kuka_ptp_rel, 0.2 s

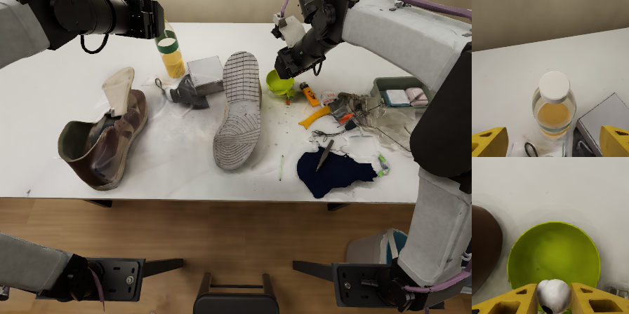R joints 19 129 109 -45 -7 -13, 504 -118 83, 37 25 -90, 54 -84 -1, 20. L joints -11 102 85 -19 -1 -1, 509 209 221, 79 -15 -59, -18 -98 1, 58. Camera 57 2 542, 39 1 -92, 2 -100 -1

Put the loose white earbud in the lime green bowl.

R: PTP_REL {A1 -0.05, A2 0.06, A3 0.12, A4 -0.05, A5 -0.02, A6 -0.04}
R: GRIP(17.1)
